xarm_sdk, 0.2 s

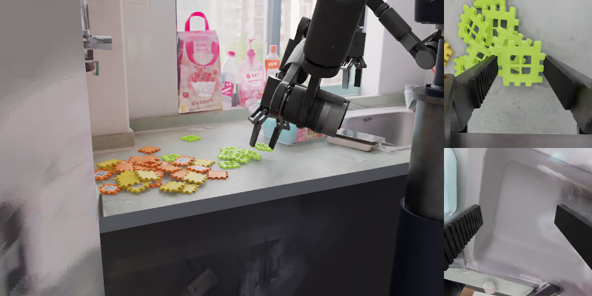R 466 -414 138, -1 4 -100, -4 -100 -4, 75. L 457 110 42, 24 16 -96, -42 -87 -25, 53. Camera -306 1113 409, 65 -71 -29, -74 -67 0
right.set_servo_cartesian([465.5, -414.1, 137.6, -177.8, 0.7, -2.2])
right.set_gripper_position(850)
left.set_servo_cartesian([457.2, 110.2, 42.3, -165.2, -8.3, -28.1])
left.set_gripper_position(606)

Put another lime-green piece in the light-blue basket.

left.set_servo_cartesian([461.2, 92.1, 82.3, -171.7, -12.0, -28.3])
left.set_gripper_position(429)
